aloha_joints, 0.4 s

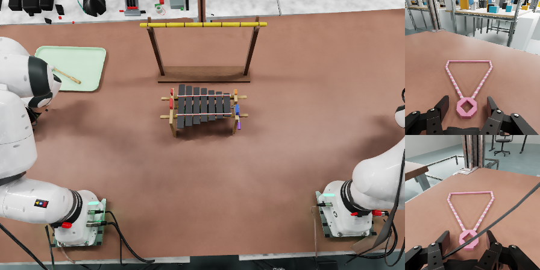R joints -15 40 -32 -130 -51 135 152, 157 -977 17, -71 -43 -56, -51 86 -1, 67. L joints -13 45 34 -124 46 130 -150, 339 885 16, -51 71 -48, 81 59 1, 68. Camera -90 16 1039, 36 1 -93, -3 -100 -2
[-0.227, 0.790, 0.602, -2.164, 0.798, 2.277, -2.626, 0.76, -0.267, 0.691, -0.562, -2.272, -0.883, 2.363, 2.647, 0.75]

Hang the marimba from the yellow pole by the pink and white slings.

[-0.231, 0.797, 0.604, -2.150, 0.744, 2.266, -2.590, 0.31, -0.264, 0.693, -0.564, -2.272, -0.881, 2.363, 2.647, 0.31]
